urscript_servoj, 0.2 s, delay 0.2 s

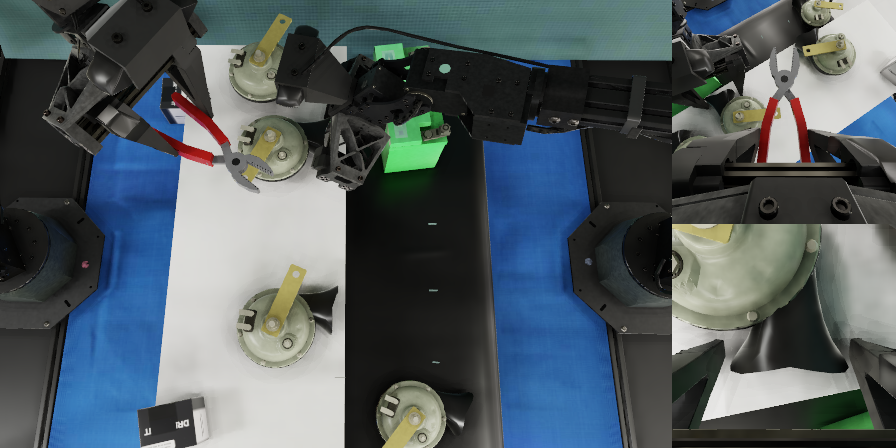R joints -15 8 4 3 48 -5, 126 16 201, 11 49 -86, 98 -20 0, 67. L joints 30 -17 3 -28 90 60, 67 145 350, -30 -41 -86, -83 56 2, 47. Camera -166 -4 811, 28 0 -96, 1 -100 0
servoj([-0.2615, 0.1369, 0.0733, 0.0497, 0.8363, -0.0905]) # right
rq_move(3) # right
servoj([0.5212, -0.2957, 0.0597, -0.4889, 1.5628, 1.0448]) # left
rq_move(79) # left

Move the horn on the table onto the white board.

servoj([-0.2754, 0.0067, 0.1283, 0.0836, 0.8375, -0.1417]) # right
rq_move(1) # right
rq_move(88) # left
